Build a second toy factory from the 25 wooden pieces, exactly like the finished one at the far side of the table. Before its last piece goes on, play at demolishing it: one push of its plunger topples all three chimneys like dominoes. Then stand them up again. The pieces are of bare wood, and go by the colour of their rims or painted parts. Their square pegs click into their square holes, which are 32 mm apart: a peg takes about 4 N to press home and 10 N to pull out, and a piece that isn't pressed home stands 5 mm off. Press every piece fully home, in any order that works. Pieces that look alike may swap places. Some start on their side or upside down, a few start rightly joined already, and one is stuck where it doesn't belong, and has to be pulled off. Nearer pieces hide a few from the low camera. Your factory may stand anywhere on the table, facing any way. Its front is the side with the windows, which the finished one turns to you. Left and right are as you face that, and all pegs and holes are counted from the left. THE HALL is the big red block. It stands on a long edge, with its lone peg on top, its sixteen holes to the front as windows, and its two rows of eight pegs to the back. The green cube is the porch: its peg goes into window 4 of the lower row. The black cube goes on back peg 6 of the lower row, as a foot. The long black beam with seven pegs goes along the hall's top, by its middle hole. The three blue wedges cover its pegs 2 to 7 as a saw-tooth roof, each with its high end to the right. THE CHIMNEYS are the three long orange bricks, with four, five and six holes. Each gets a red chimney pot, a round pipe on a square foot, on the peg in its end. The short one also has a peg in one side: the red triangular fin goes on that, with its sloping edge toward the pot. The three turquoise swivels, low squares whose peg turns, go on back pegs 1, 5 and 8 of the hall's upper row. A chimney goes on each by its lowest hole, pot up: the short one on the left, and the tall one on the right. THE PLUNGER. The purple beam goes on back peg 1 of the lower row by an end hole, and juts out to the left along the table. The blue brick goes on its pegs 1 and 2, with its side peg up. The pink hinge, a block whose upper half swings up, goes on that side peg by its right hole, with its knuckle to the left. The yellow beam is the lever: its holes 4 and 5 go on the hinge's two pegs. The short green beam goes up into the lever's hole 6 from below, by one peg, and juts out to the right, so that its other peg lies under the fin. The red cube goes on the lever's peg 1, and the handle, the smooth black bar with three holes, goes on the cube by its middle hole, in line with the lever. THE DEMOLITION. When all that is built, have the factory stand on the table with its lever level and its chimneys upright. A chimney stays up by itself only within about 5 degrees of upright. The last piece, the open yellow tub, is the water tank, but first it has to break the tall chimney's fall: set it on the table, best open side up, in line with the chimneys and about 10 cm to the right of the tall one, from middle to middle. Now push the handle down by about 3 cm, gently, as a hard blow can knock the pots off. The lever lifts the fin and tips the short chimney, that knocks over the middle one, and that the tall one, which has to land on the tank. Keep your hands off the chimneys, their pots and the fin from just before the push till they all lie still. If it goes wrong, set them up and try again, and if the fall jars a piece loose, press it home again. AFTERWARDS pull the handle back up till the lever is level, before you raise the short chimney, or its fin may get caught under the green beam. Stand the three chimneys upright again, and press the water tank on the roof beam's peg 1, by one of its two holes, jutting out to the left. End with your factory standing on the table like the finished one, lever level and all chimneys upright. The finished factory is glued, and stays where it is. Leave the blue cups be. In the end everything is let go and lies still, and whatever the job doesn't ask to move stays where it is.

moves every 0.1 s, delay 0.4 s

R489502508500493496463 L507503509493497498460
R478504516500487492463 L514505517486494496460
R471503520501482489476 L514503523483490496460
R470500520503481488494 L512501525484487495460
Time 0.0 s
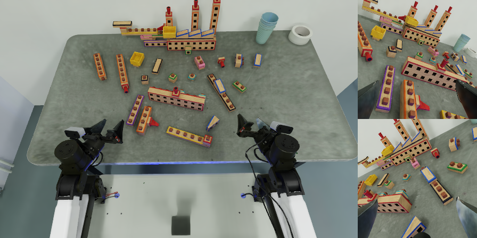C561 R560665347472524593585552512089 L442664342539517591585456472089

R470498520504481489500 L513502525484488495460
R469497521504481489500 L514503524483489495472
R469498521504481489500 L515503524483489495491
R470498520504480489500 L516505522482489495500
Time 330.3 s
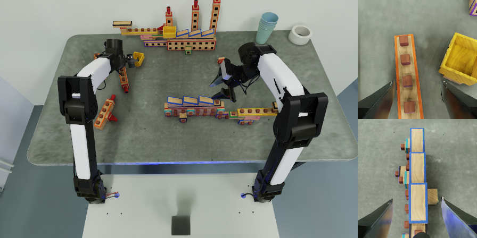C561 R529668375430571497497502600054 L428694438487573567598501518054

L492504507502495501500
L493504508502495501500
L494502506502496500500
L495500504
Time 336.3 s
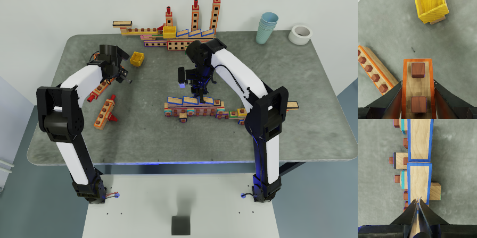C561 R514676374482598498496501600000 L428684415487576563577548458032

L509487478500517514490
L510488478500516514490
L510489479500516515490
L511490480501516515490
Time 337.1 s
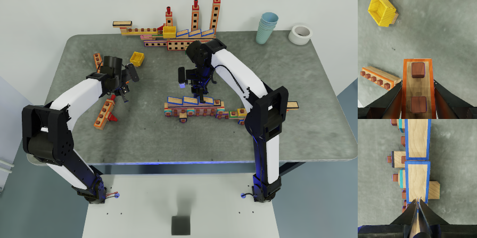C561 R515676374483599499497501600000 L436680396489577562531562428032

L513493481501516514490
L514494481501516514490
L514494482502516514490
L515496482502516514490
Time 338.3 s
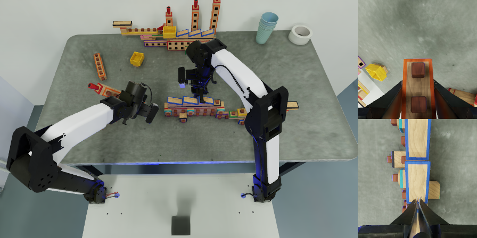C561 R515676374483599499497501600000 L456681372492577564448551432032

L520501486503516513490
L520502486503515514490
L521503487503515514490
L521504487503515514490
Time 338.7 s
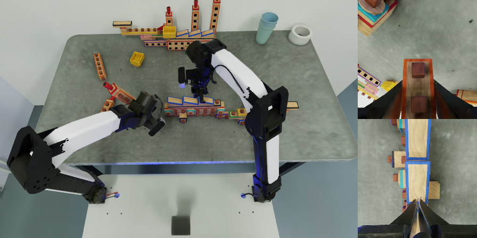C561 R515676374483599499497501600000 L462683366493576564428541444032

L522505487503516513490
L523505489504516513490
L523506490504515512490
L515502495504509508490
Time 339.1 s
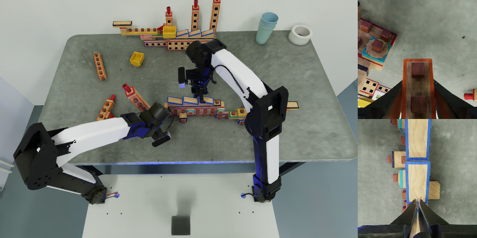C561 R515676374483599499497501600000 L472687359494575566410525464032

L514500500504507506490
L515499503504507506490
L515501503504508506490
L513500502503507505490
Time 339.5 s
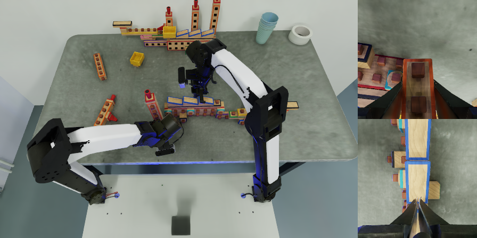C561 R515676374483599499497501600000 L480691354496574567402509484032

L507496505503503502490
L503494507503500500490
L501493508503499499490
L500493508503499499490
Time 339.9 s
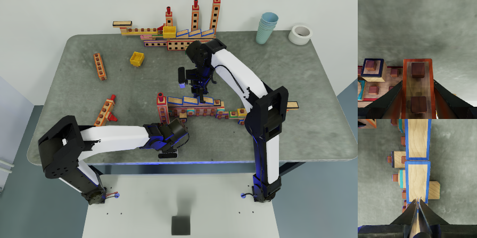C561 R515676374483599499497501600000 L486694353496573568400500495032

L500493508503499499490
L501494508
L501494508
L500494507
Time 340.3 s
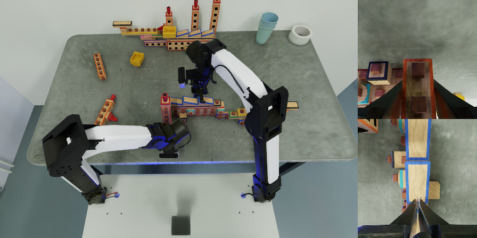C561 R515676374483599499497501600000 L487694354497573569400498497032

L500493507
L501494507
L501494507
L502495507
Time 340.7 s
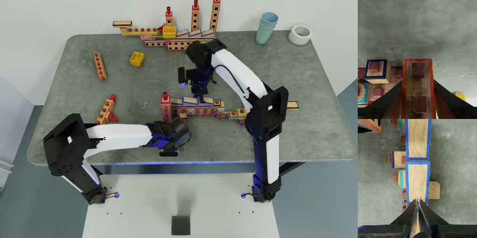C561 R515676374483599499497501600000 L487694356496572569400498497032

L502494506
L502494504
L501494503
L501495503
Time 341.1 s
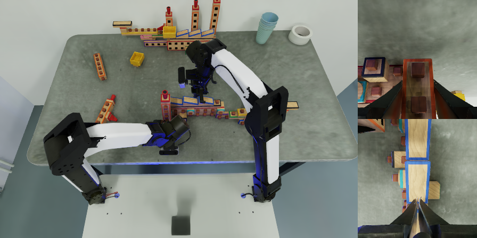C561 R515676374483599499497501600000 L487694357496572569400497497032

L501495503
L501495502
L500496501
L500497501
hold
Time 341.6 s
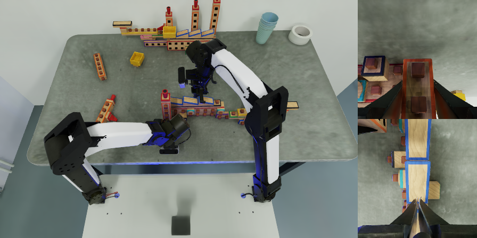C561 R515676374483599499497501600000 L487694358496572569400498497032

hold
hold
R500506500
R500512501
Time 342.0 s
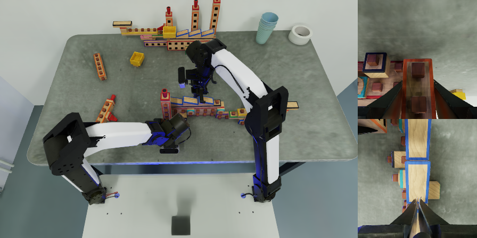C561 R515676374483599499497501600000 L487693358497571570400499497032

R500515501
R499515502
R502514500500500499500
R504513498499500497500
R506513496497500496500
R507516495496500495500
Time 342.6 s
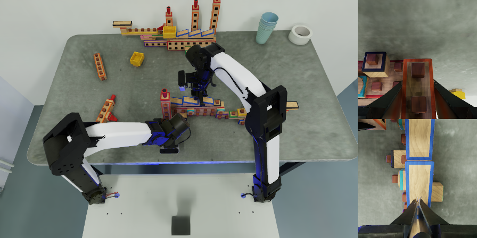C561 R515681374483599498497501600000 L487693358497571570400499497032

R507518494495500494500
R507517495495500495500
R507519494495500494500
R508522493494500494500
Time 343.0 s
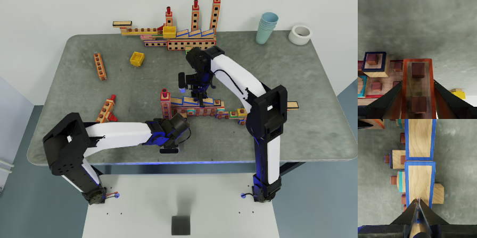C561 R515682374483599499497501600000 L487693358497571570400499497032

R509524493493500493500
R510526492493500492500
R510525492493500493500
R510525492493500493500
R510524492493500493500
R510524492493500493500
R510525492493500493500
R510525492493500493500
R510525492493500492500
R510524492493500492500
R510524492494500492500 L500500501
R510525492494500493500 L500499502
R510525492494500493500 L500499502
R510524492493500492500 L500499502
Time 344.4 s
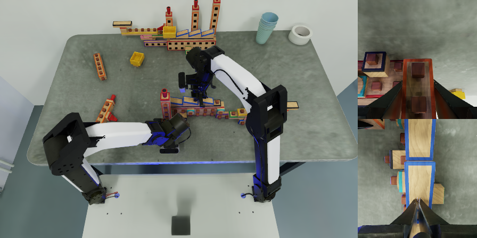C561 R515682374483598498497501600000 L487693358497571570400499496032

R510524492493500492500 L499500502
R510525492493500492500 L499499502
R510525492494500492500 L500499502
R510524492494500492500 L501499502500500500490
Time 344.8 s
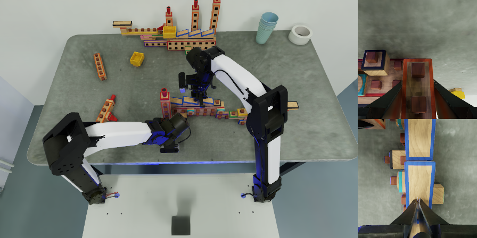C561 R515682374482598499497501600000 L487693359497571570400499496032

R510524492493500492500 L500500502
R510525492493500492500
R510525492494500492500 L500501501
R510524492494500493500
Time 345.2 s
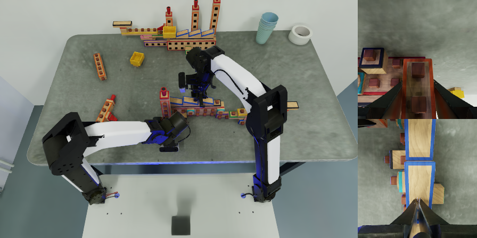C561 R515682374483598499497501600000 L487692360496571571400499496032

R510525492494500492500
R510525492493500492500 L500502501
R510524492493500492500 L500502502
R510524492493500492500 L500501502
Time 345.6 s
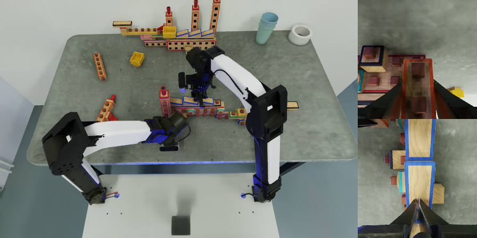C561 R515682374483598499497501600000 L487692360496570571400500495032

R510525492494500492500 L501501503
R510525492494500492500 L501500503
R510524492494499492500 L501501504
R510524492493499492500 L501500505
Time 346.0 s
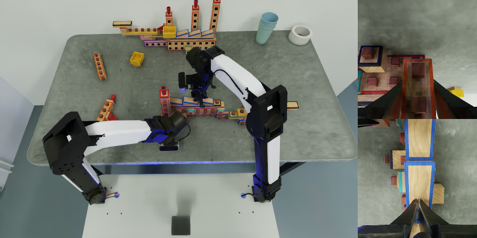C561 R515682374483598498497501600000 L486692361496570571400499495032

R510525492493499492500 L501499505
R510525492494500492500 L500498505
R510524492494500493500 L499498504
R510525492494499492500 L499497506502498500490
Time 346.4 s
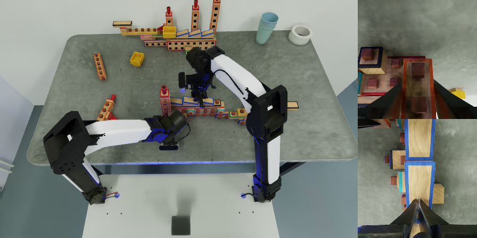C561 R515682374483598499497501600000 L486692361496571570400499496032

R510524492493499492500 L499495507503498500490
R510525492493499492500 L498493509504497499490
R510525492494500492500 L498493509505497499490
R510524492494500493500 L498493510505497499490
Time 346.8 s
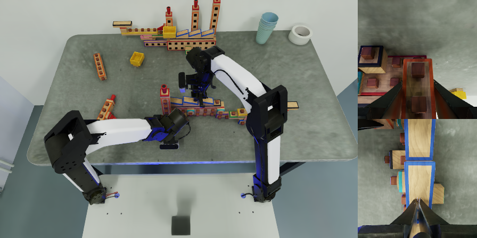C561 R515682374483598499497501600000 L487693362497571570400499496032

R510525492493499492500 L498492511505497499490
R510525492493499492500 L497490513506496499490
R510524492493499492500 L497489514507496499490
R510524492494500493500 L497488514507496499490
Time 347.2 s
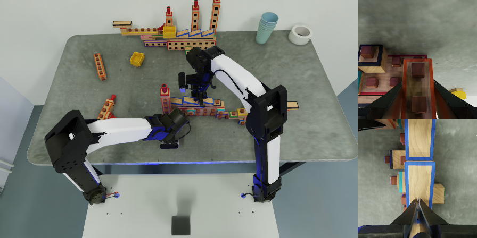C561 R515682374483598499497501600000 L487693363497571570400499496032

R510525492494500493500 L496487514508495499490
R510525492494499492500 L496486515508495498490
R510524492493499492500 L496484516509494498490
R510524492493499492500 L495483518510494498490
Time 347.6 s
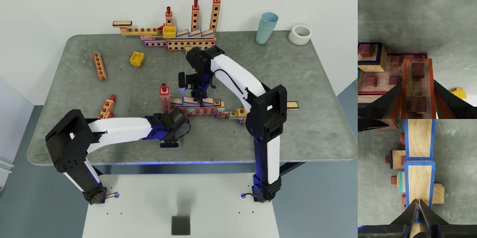C561 R515682374483598498497501600000 L487693364497571570400500496032

R510525491493500492500 L495482519511493498490
R510525491493500493500 L494480521512492497490
R510525490493499493500 L494480521512492497490
R510525490492499492500 L495480521511492497490
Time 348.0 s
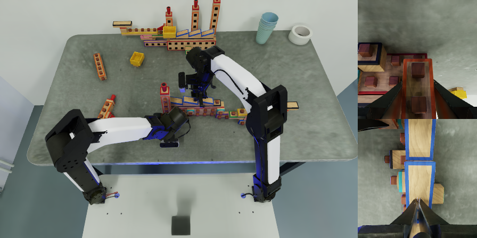C561 R515682374483598499497501600000 L487693364497571571400499496032

R510525489492499492500 L495480520511492497490
R510524488492499492500 L495480519511493497490
R510524488492499492500 L495480518511493498490
R510525488492499492500 L495480518511493497490
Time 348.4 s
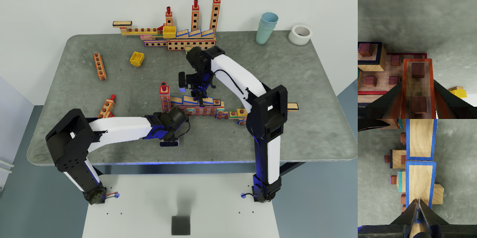C561 R515682375482598500497500600000 L486693365497570571400500496032

R510525487492499492500 L495480517511493497490
R510524487492499492500 L495480517511492497490
R510525487491499492500 L496480517511492497490
R511525487491499492500 L495480517511493497490
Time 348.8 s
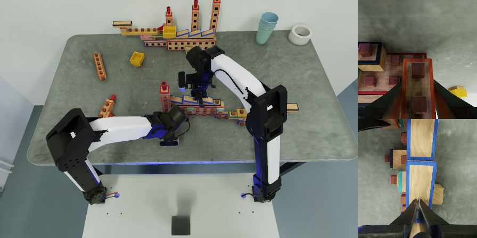C561 R515682375483598500497499600000 L486693366496570571400499496032

R510524487492499492500 L495480517511493497490
R510525487492499492500 L496480517511493497490
R507517490494499495500 L498491508505496498490
R504509493496499497500 L500501499499500500490
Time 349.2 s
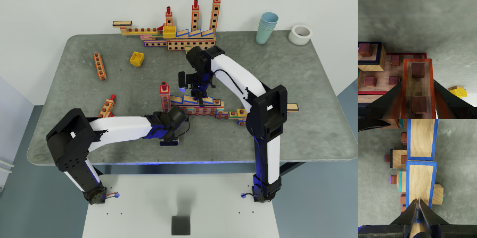C561 R515682375483598500497499600000 L486693366496570571400499496032

R500503496498499499500 L500501500500500500524
R498496499500499501500 L500500500500500499524
R499498499 L500500485500499499520
L500501469
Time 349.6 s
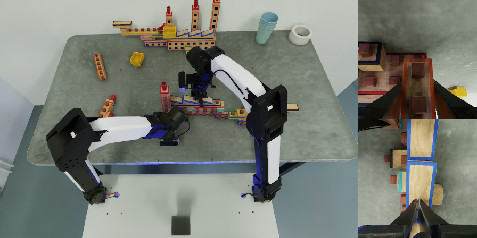C561 R515682375482598501497499600000 L486693366496570572400499496032

L499502473
L491500475
L483496472
L486496476
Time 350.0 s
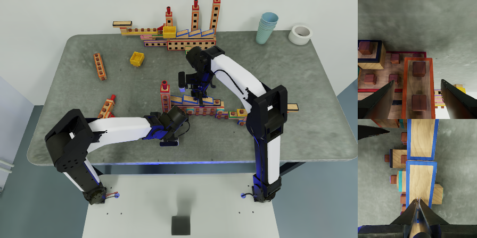C561 R515682375483598501497499600000 L486692364497569572400500495054

R500488502500501501500 L478494491499498501500
R502478505501503501500 L469490502499496501500
R504474505501504501500 L466487505499497501500
R510481510501508502540 L467489507498499501500
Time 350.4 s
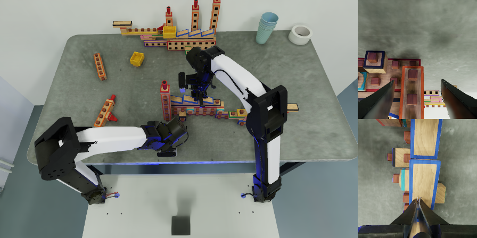C561 R515682374483599499497500600000 L484690354497569572400500495054

R513488516501511503540 L467491510497499501500
R515490520502513504540 L468491512
R514493521502514505522 L469492513498500501500
R512496522503514505509 L469492515498500501500
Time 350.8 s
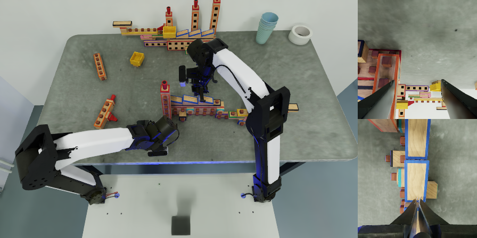C561 R515674376482598502499498600005 L474685354494568573400501490054

R512497523504514505500 L470492516498500501500
R512498523504513505500 L471493517498500501500
R513500523504513505500 L472493518498500500500
R513501522503514505500 L473492519499500500500
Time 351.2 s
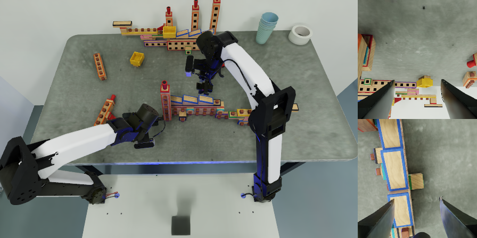C561 R520671383478597508514496599051 L461681360491569572401501487054

R512503522503514506500 L474493521499500500500
R512504523504514506500 L474494522499500500500
R513505523504514505500 L475495523499500499500
R513503524504514505500 L476497524500500499500
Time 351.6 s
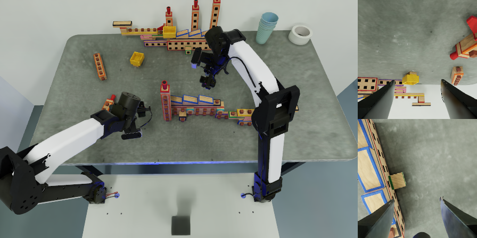C561 R525671391475595516530492595052 L448678367488570570401500483054

R513504524504514505500 L476498525500500500500
R514506524504513505500 L476499526499500500500
R514508523504513505500 L477499527499499499500
R514507524504514505500 L478501528
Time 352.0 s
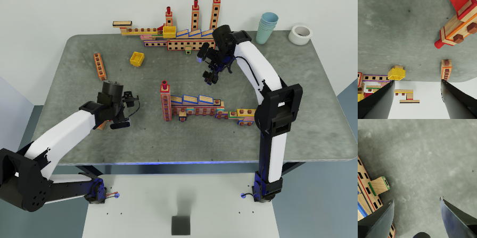C561 R529672399472593524546491589052 L436675376485570570402500479054

R513507524504514506500 L479502528500499499500
R514507524504514505500 L480503529
R514507524504514505500 L481504530500499500500
R514507524504514505500 L481505530
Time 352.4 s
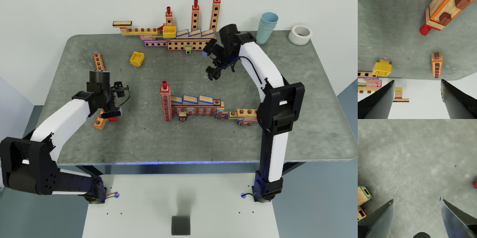C561 R534674407472590532559490580052 L426674386483570569403499476054

R515508525504514505500 L482507531499499499500
R517509525504515505500 L483508532499499499500
R517509524504515504500 L484509531499499499500
R517511524504515504500 L484510531499499499500
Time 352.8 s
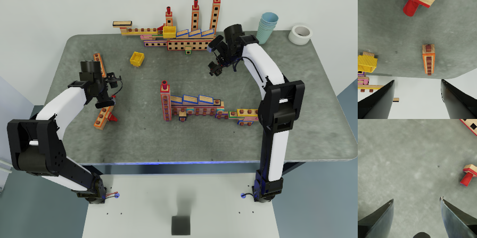C561 R537676415472587540572491569052 L417675397480570569404499473054

R517513525504515504500 L485511532499498499500
R517514525504515504500 L486513532
R518515525505515504500 L487515531499499499500
R518516526505515504500 L488516531499498499500
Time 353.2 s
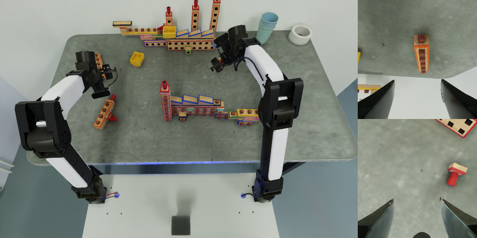C561 R542679423474584548582493557052 L409677409478570568405499470054

R518517526505515504500 L489517531
R517519527504514504500 L490518531498498499500
R514517528505513503500 L490519529
R513515526504511503500 L493520525498499499500
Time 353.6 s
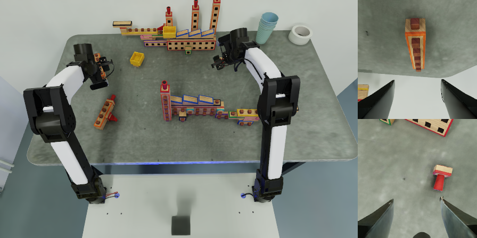C561 R546684430477581554589496544052 L403680421476570568406500467054

R510509519504509502500 L495516517
R508503511503506501500 L497515513498499499500
R506499507503504500500 L497514512
R505499505502502499500 L497515510
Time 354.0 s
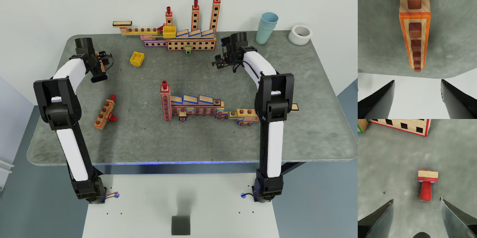C561 R550693439482578560596500529052 L398685435474570567406500465054

R505500504 L498515508
R505500504 L498512506
R505500504 L499511505498499499500
R504500503 L499512505
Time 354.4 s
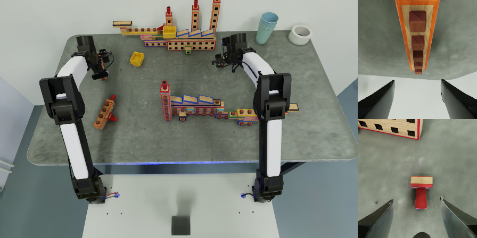C561 R551694442483576562597501525052 L396688441474570567407500464054

R503499502 L499512504
L499513504
L500510502
L500509500
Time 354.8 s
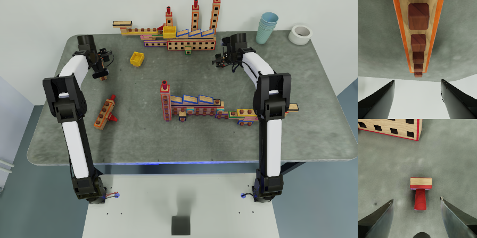C561 R551694442483576563597501525052 L395690443474570567407499464054

L501508499
L501508499
L501508498
L501508498
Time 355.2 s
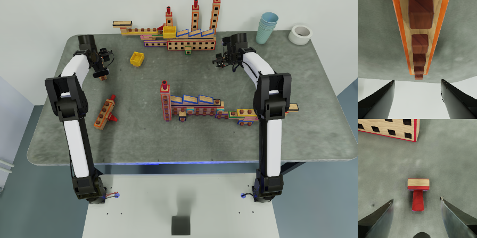C561 R552694443484576563597500524052 L394692445473570566407499463054

L501507498
L501505499
L501503499
hold
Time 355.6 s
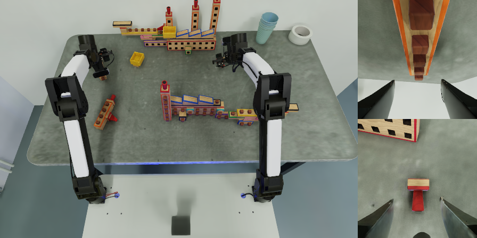C561 R552694443484576563597500524052 L394692446473570566407499463054

hold
hold
hold
R499508506 L497506507
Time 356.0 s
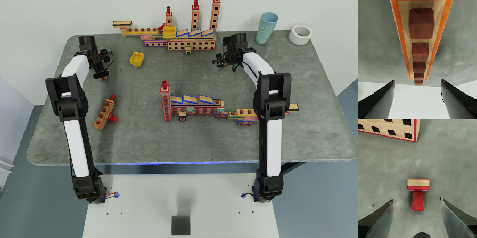C561 R552694443484576563597500524052 L395694445473571565407499463054

R498513512 L495511512
R498517512499501501500 L494515513
R499510506 L496510507
R499507505 L497506506
R498506506 L497504507
R498509505 L497506507
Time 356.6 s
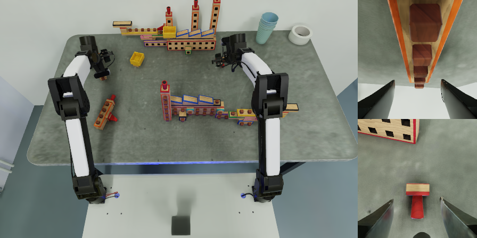C561 R552697446484575564597500524052 L394696448473571565407500463054

R499509503 L497508505
R498508503 L497507505
R498507504 L497506506
R498507504 L497505506
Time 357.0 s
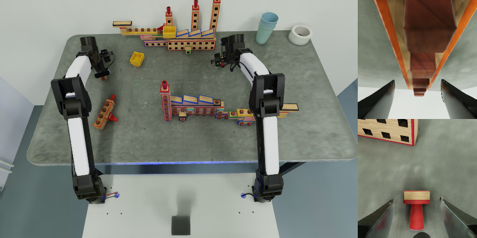C561 R551700449484575564597501523052 L392699451473571565407500462054

R498506502 L498504503
R499504499 L499502501
R499502498
R499502498499500500460 L499500500500500501460
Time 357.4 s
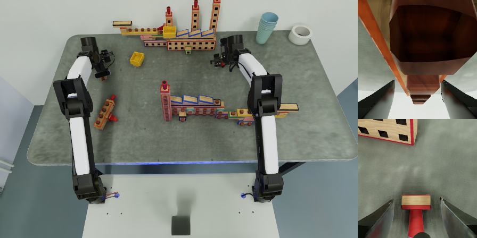C561 R551702451484575564597501523052 L391701453473571565407500462054

R499502498499500500460 L499501500500500501460
R499502498499500500462 L500501500500500501460
R499501498499500500470 L500500501500500501470
R499501498499500500470 L500500501500500501470
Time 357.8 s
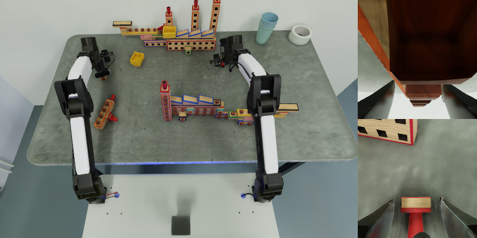C561 R551703451484575564597501523046 L391702453473571565407500462047

R499501499499500500470 L499500500500500500470
R499502499
R499502499
hold
